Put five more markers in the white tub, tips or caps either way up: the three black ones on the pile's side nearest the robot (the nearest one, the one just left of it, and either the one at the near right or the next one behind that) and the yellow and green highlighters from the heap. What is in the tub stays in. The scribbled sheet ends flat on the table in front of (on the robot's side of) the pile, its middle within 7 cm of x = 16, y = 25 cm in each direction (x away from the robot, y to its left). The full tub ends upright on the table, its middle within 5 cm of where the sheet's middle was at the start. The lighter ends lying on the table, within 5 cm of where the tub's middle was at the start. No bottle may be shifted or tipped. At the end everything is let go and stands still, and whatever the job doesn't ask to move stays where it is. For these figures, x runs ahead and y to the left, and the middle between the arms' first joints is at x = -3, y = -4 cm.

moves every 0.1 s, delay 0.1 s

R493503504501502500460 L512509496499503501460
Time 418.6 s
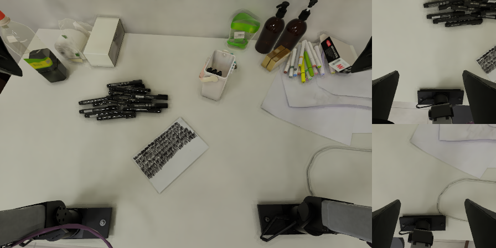C566 R588562307501588548600498502087 L411565305501589545600498503087

R486506509502503500460 L523518492497506501460
R486505509502503500474 L523516491498506501476
R485503508503505500495 L525512489500506501500
R484503509504506500500 L527513489501506502500
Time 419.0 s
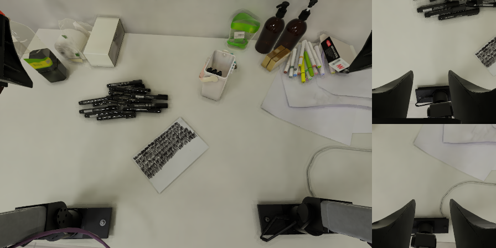C566 R585565310501588548600498501045 L418572304504592540600498495047

R483504509504506500500 L529515487500507502500
R482503509505508500500 L529517487499506502500
R481503510506508499500 L530519488499506502500
R481502509505508499500 L528518488499505502500
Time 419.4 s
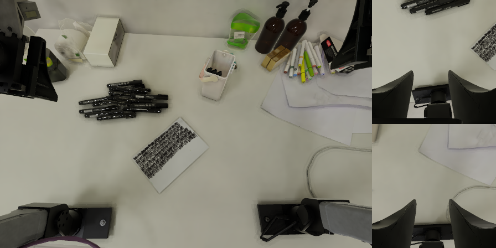C566 R579568314504587550600497498044 L428579300506593536599499485047

R481502509505509500500 L528518488499505502500
R481502511506509500500 L529518488499505502500
R482505511505509500500 L528517489500505501500
R482507512505509499500 L528518489500505501500
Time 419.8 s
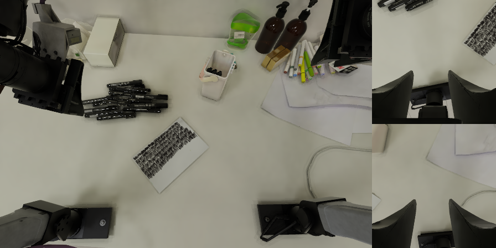C566 R571570317507584553600497493044 L439587296508595531597501474047

R482508514504509499500 L529519489499506501500
R482508514504509499500 L528518489499505501500
R482509514504509499500 L529519489499505501500
R482509515504509499500 L530522489498506502500
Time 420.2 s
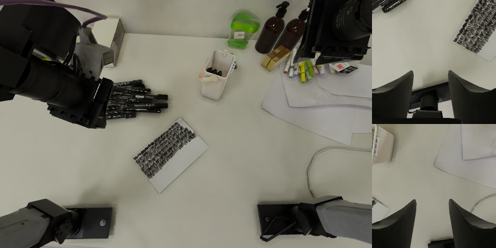C566 R565572321510582556599496487044 L449593292510596528594501465047

R483508514504509499500 L528523490497505502500
R482509515504509499500 L529525490497505502500
R481508515505509500500 L530525490497506502500
R482507514505508500500 L529524490497506502500
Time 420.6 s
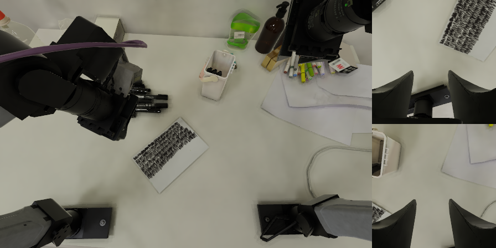C566 R558576326514581557598496481044 L459601289511596524590501456047

R481508514504508499500 L529524489496506502500
R480508515505508499500 L530525489496506502500
R480506516505508499500 L529524489497506502500
R481503517507509500500 L527527489497506502500
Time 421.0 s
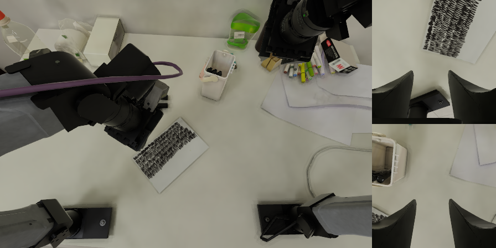C566 R552580329518580558597495476044 L470609285511598519585501447047

R480500519508509500500 L526530489497506502500
R479496520509508501500 L524529490497505502500
R480497520509508501500 L519534491497504502500
R480499520509508501500 L516537492497503501500
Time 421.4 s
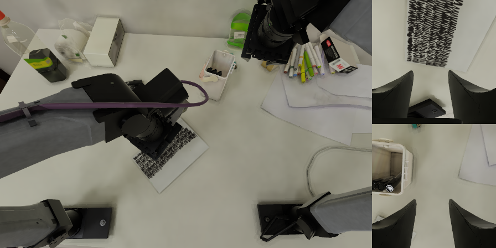C566 R546585333523578558595494470044 L479618283510598516580501441047

R481500519508507501500 L512537492497502501500
R483504519508506501500 L507535492497501501500
R486505518508506501500 L504530494
R488505515507505500500 L502526495
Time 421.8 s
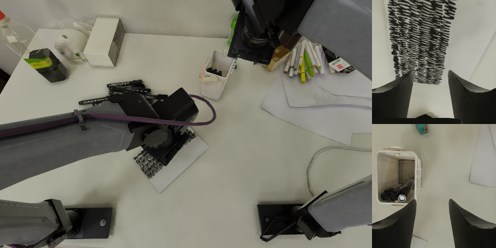C566 R540589338526576560594496465044 L482630282510599514579501438047

R492504510505504500500 L502518495
R493506508504503499500 L501513495
R495506507503503499500 L502510496
R496509506502503499500 L502510496
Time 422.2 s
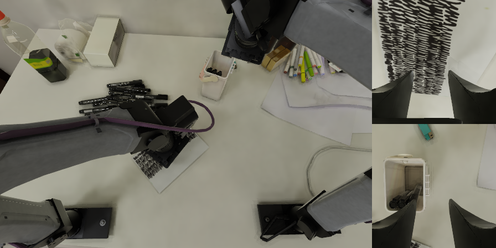C566 R538591341527574562593498462044 L482636281509599514579501439047

R496511505502502499500 L501510496
R497510505502502499500 L501510496
R497510504 L502509496
R497510504 L502509496
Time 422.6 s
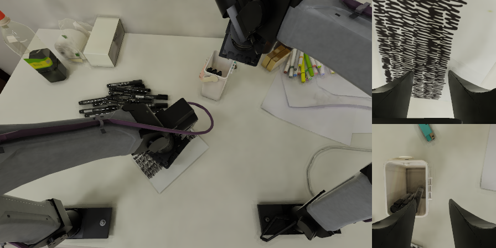C566 R537593342527573562592498461044 L482638281509599514579501439047

R497509504 L501509496
R498506503 L501509496
R498503502 L501508496
R499502502 L501508496
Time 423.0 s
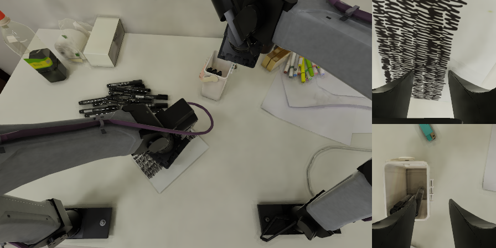C566 R537595343528574562592498461044 L482638281509599514579501439047

R499502502 L501508496
R499502501 L501508496
L501508496
L501508496
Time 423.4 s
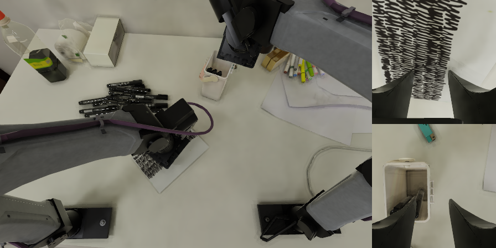C566 R537596343529573562592498460044 L482638281510599514579501439046

L501508496
L501508496
L501508496
L501508496
L501508496
L501508496
R499503501 L490505499499505501500
R499505503 L479502501499510501500
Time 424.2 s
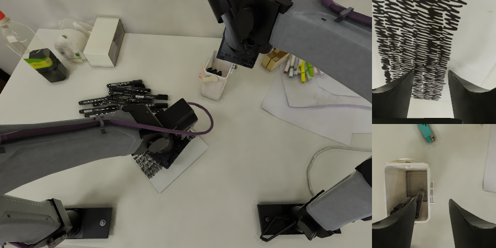C566 R537596343529572563592498460044 L482638281510599514579501438046

R500507503 L467503501498517501500
R500508504 L455503501498522502500
R501508504 L449503501499524503500
R501508504 L448503501500526503500
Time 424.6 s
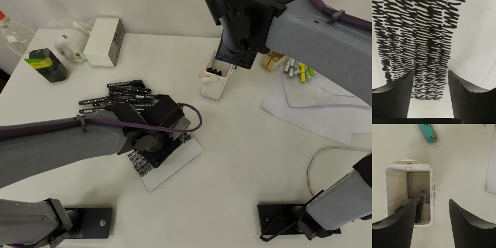C566 R536598344529572563592498460044 L475638282514598511570498429046

R502508504 L450503501500528503500
R503508504 L451503501500528503500
R503508504 L451503501500529503500
R504508503 L450502500500529503500
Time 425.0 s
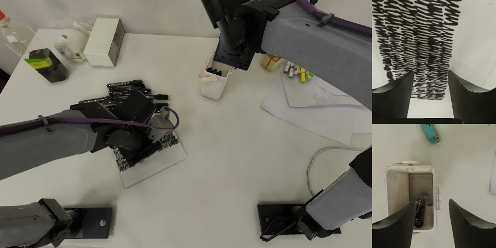C566 R535601346529572563592498460044 L461638284517598509553499415046

R504508503 L450502500500529503500
R504508503 L451502499500528502500
R504509503 L453502498500524502500
R504509503 L454502497500521502500
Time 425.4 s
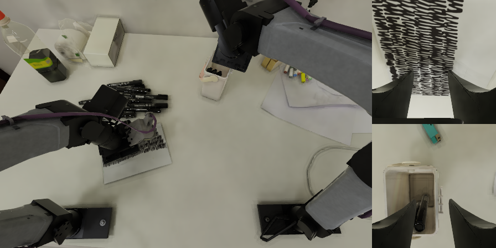C566 R535603346529572563592499460044 L446638285517598506534499406046

R504509502 L455501496500516501500
R504508501 L455501495500512501500
R504507501 L458501495500510501500
R504506501 L464501495500509501500
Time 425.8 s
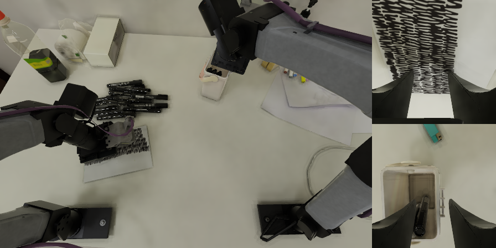C566 R535606347529572563592499460044 L431638285517598504525499403046

R504505501 L471501495500508501500
R504504501 L481501495500507501500
R504503501 L484501494500506501500
R504503501 L484501494500504501500
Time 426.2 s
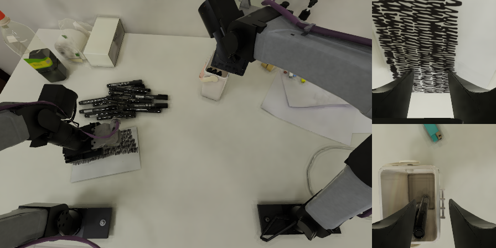C566 R535607347529572563592499460044 L423638285517599503521499402046

R504503501 L483501493499503501500
R504503501 L485501493499503501500
R504503501 L487501494499503501500
R504503501 L488501494499503501500
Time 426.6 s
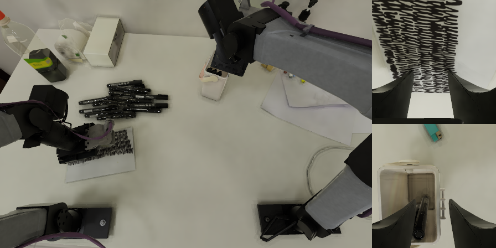C566 R535608347529572563592499460044 L419638285517598503521500402046

R504503501 L488501494499503501500
R504502501 L488501494
R504502501 L491501494
R504502501 L494501495
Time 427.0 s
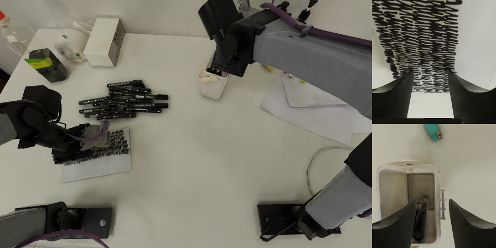C566 R535608346529572563592499460044 L416638285517598504520500402046

R504501501 L496501495
R504501502 L497501495
R503501501 L497501495
R502501501 L497501495
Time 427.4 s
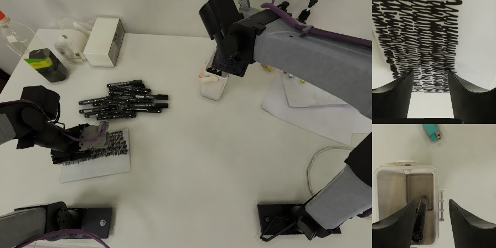C566 R536608347529572563592498460044 L416638285517598503519500402046

L497501496
L498501497
L499500497
L499500497
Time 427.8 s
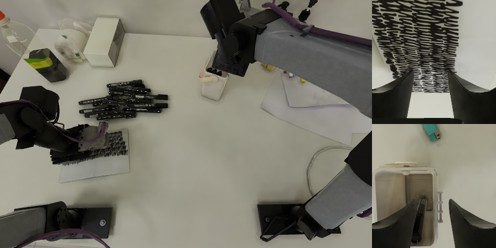C566 R536609347529572563592498461044 L416638285517598503518500402046

L500500497
L500500498
L500500498
L500500498
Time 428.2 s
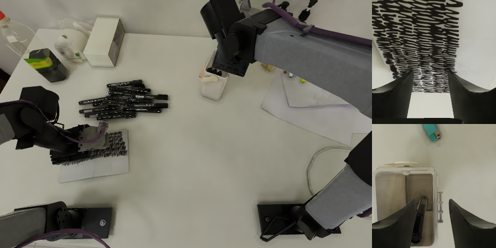C566 R536609347529572563592498461044 L415638284517599503518500402046

hold
hold
hold
hold
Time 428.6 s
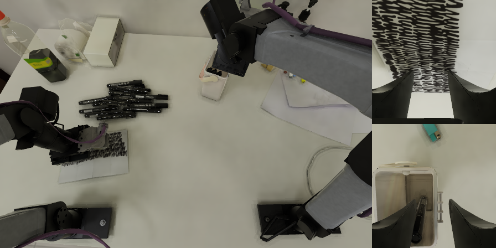C566 R536609347529572563592498461044 L415638284516599503518500402046

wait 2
R500499500501501500460 L501495501
R500499500501501500460 L502490501
R500499500501501500476 L502486504
R500499500501500500495 L503481511503500500500
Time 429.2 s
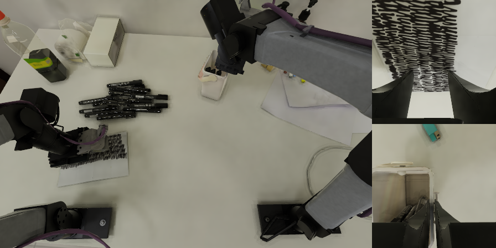C566 R536609347529572563592498461005 L415638281516599498518495402046

R500499500501500500495 L508478522506500501500
R500499500500500500495 L512476532508500503500
L517476536509500504500
L519477534507500504500
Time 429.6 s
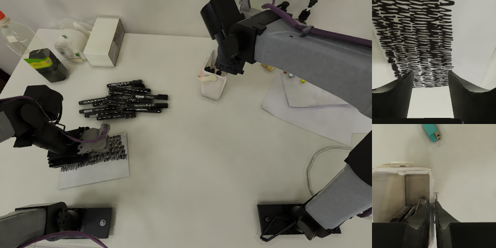C566 R536609347529572563592498461005 L417635281513599496517493402046

R499491502 L520480533506499504500
R498485503 L522482534505499505500
R494477496 L523484533505498505500
R489471492503499501495 L524485533505498505500
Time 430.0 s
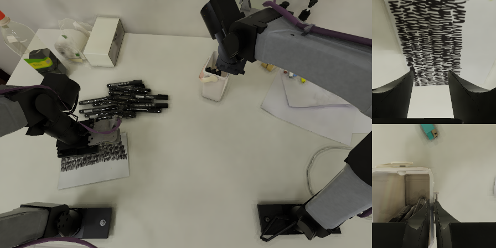C566 R537608345530573561592495460005 L423631287507600496514495401046

R483469483504496503495 L524486532505498504500
R475466474506493503495 L524486532505498504500
R477466474506492504495 L520487528505498502500
R478471470506491504495 L519488527505499502500
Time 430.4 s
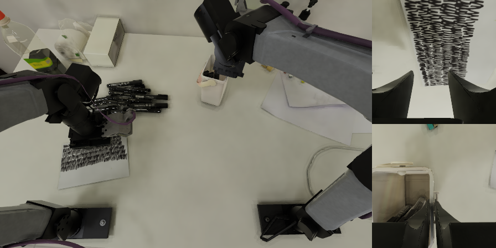C566 R533605340528574561593493465005 L429629292501600495514495401046

R481480467504490503495 L519488526505499502500
R477485463504489503495 L522488528505500502500
R474484462504487503495 L522488528506500502500
R474483462504487504495 L523488528506500502500
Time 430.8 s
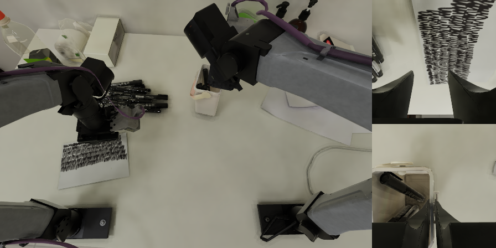C566 R527604328521574564597494475005 L432628295496600494515495401046

R475482463504487504495 L523489526505500501500
R475483463504487504495 L523489527505500501500
R475485462504487504495 L524489527505500501500
R475486462503487504495 L524489527505500501500
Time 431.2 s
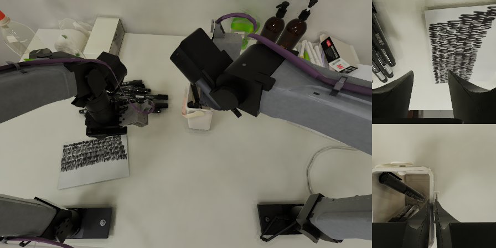C566 R519603316512574566599494489005 L437627299492599494514495401046

R476486462503488504495 L525489526505500501500
R476485462503488504495 L525490526505500502500
R477486462503488504495 L525490526505501502500
R478489462503489504495 L526491527505501502500
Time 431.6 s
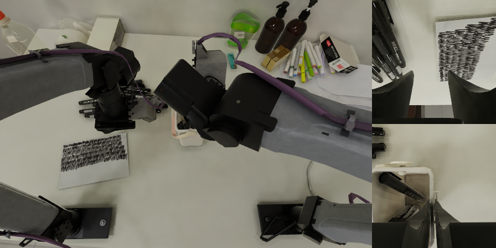C566 R511603303501574567600495505005 L442625303487599493513495401046

R480492462503490504495 L528491528505501502500
R485491472503493504495 L525492525505500501500
R489496480503495504495 L525493524505500501500
R492500486503497504495 L526494525505500501500
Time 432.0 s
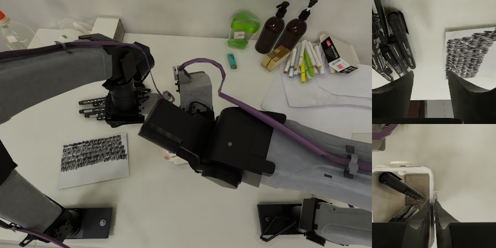C566 R505604291492574567598495517005 L446624307482598493512495401046

R494498490503498504495 L524495523505501500500
R495500493502499504495 L520502519505500499500
R495500496503500505495 L517506515505500499500
R495502496503500504495 L517508516505500499500
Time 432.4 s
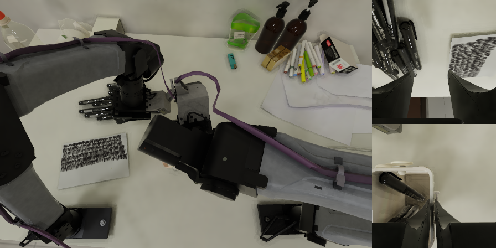C566 R504608289490574567598495519005 L449625310478597492512495401046

R497501495502500503495 L517505515505501498500
R498500495 L517504516505501497500
R498500495 L517503516506501497500
R498499495 L517505516505501497500
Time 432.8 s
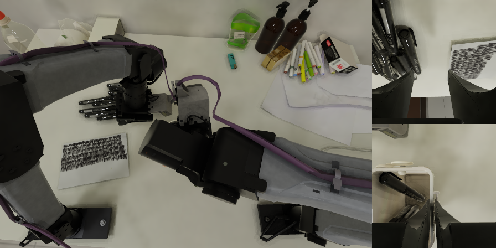C566 R503609289489572569598497518005 L450628310477597491512494401046

R498499495 L517506516505501497500
R498499495 L517506516505501497500
R498500496 L517504516505501497500
R498500497 L516501514505501497500
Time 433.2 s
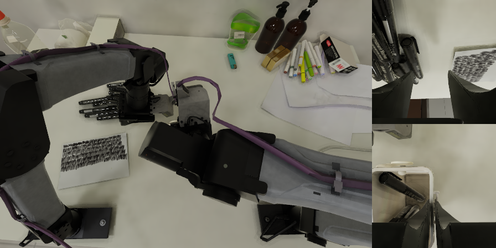C566 R503608288490571569598497518005 L451630311476597491512494401046

R498500497 L516499514505501497500
R498500497 L516498515506500497500
R498500498 L516498515506500496500
R499500498 L516498515506501496500
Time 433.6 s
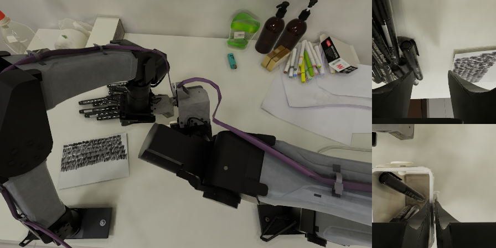C566 R503609288489571569598497518005 L451631312476597492512495401046

L512498510504501497500
L507499505
L504500503
L502500501
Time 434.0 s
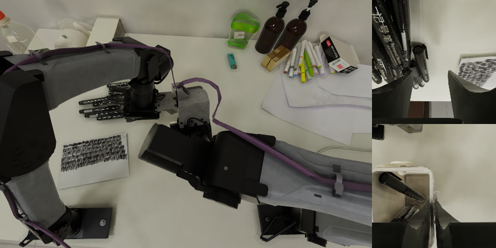C566 R503609288489572569598498518005 L454631314478597496511498401046

hold
hold
hold
hold
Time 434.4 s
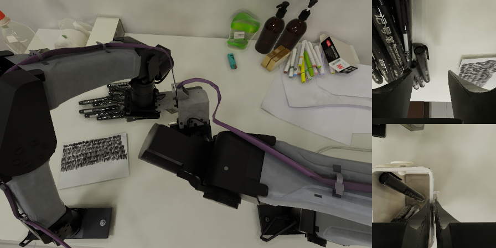C566 R503609287488572568598498519005 L455631315478597496511499401046

hold
R500499501500500499529 L499506500
R500499501500500500529 L498513499
R500498502501500500522 L496519496
R501498503 L493523491496500502500
R501498503 L492520489495500503478
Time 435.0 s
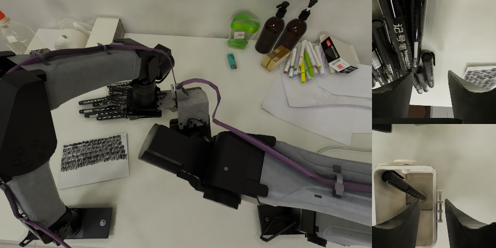C566 R502609287487573568598499519033 L456633317480598500511502401046

R501498503 L492514490496500503478
R498488505 L493510491496500502487
R494478507 L493508492497500502500
R501475512 L493513492497500502500
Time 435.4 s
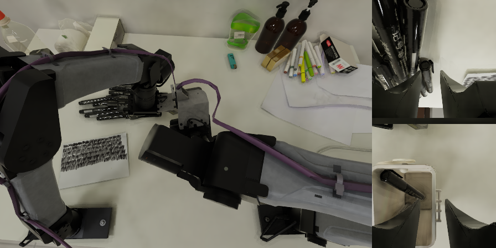C566 R503608287489573567598497520033 L456636317480598499511501401025

R507476518503502502500 L493517491496500502500
R522483522503502501491 L492516490496500502500
R532483527503503501491 L492514489496500503500
R526490519502502500494 L492509490496500502500
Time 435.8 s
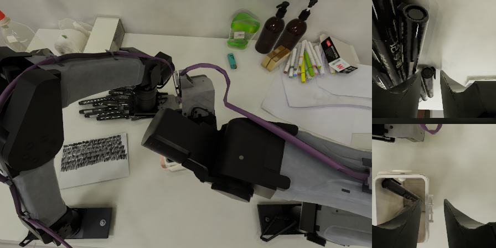C566 R506602291488571569598498518028 L456638317480598500511502401025

R527497518501501499500 L493507491496500502476
R529503519 L493507491496500502476
R529503518500501499500 L493507491496500502486
R530502518501500499500 L493507491496500502486
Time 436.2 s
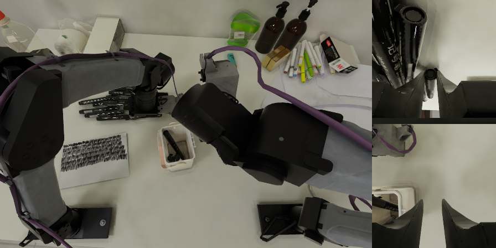C566 R516600298490569572599499515025 L456639317480598499511502401016

R531504519 L494507492496500502486
R529505517500500498500 L495507492496500501490
R529506517 L497499495496500501490
R530507519500499499500 L499492498496500501490
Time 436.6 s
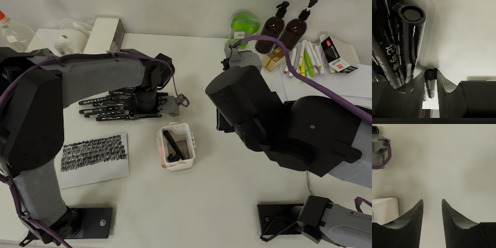C566 R525600304491567574599499513025 L455639316479598500511502401015

R528507516 L501490501
R528507516500499499500 L506480507501500497490
R530507518500499500500 L508469509503500495490
R527508515 L508469509503500495490
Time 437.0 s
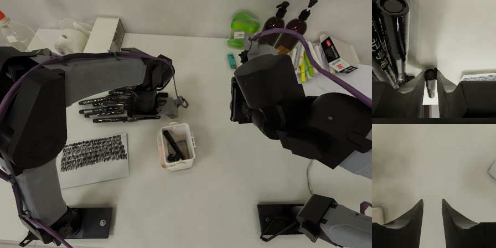C566 R535601310493566575599498510025 L454637314476597494511496401015

R527507515500498499500 L513459508505499488490
R527507517500498500500 L517449507506499481490
R526507515 L517448506507499480490
R527508516500498500500 L520446507508500477490
